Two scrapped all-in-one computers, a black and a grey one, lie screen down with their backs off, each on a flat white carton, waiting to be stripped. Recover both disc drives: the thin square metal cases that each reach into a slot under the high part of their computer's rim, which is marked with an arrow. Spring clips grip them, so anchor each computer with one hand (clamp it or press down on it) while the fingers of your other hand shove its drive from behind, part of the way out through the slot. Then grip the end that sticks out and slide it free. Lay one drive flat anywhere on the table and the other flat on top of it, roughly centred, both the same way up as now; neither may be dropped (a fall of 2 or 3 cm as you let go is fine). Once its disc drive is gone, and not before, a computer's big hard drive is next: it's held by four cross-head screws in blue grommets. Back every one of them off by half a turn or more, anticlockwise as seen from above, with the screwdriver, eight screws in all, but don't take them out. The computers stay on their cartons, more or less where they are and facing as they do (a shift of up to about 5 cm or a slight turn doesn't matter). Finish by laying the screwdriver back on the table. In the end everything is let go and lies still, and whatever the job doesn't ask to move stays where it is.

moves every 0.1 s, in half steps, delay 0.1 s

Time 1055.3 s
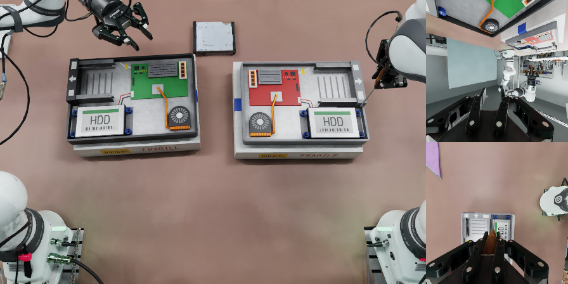C570 R606693361501600498487499401023e631593249 L456679383570504429571500570040e351630339

R510494504504566502490
R510500502504536502490
R510506502504516502490
R510510502504508502490
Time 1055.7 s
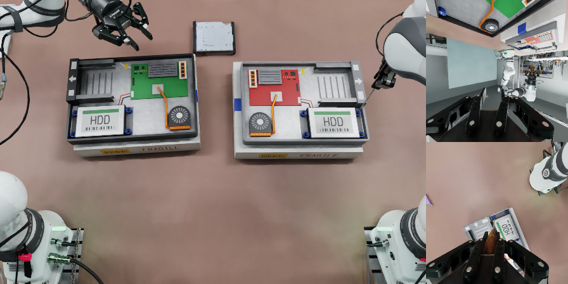C570 R606694362502600498462499408023e627593249 L456679383570504429571500570040e351630339

R510514502504506504490
R508516504504504504490
R508516506504504504490
R506514506504504502490
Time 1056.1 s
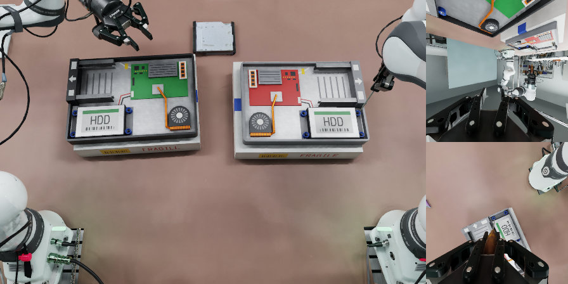C570 R607697361501600498461499408023e627593249 L456679383570504429571500570040e351630339

R506510508
R506504508
R506502510
R506500510
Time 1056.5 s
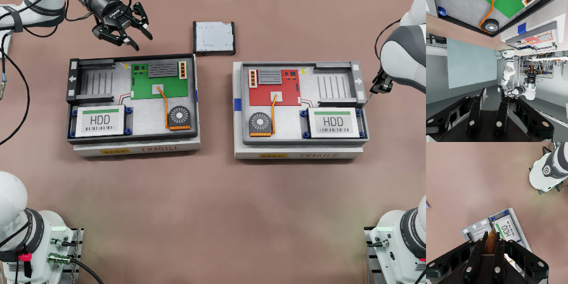C570 R606698361502600498460499408023e627593249 L456679383570504429571500570040e351630339

R506500510
R506500508
R504500504
hold
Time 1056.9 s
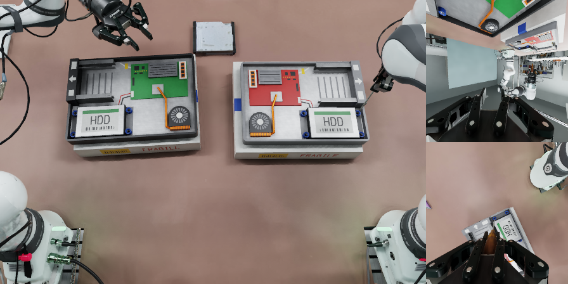C570 R607698362501600500458500409023e626593249 L456679383570504429571500570040e351630339

hold
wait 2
R500506500
R502512500
R502510500
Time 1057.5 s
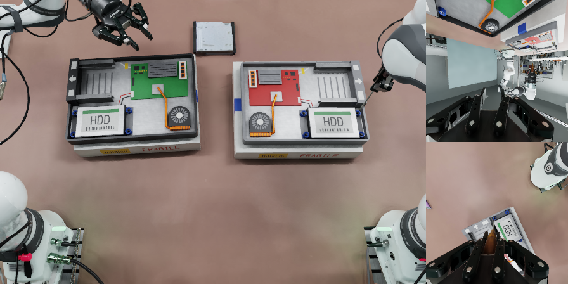C570 R607698362501600500459500409023e626593249 L456679383570504429571500570040e351630339

R502512498
R500512500
R500512500
R500512502
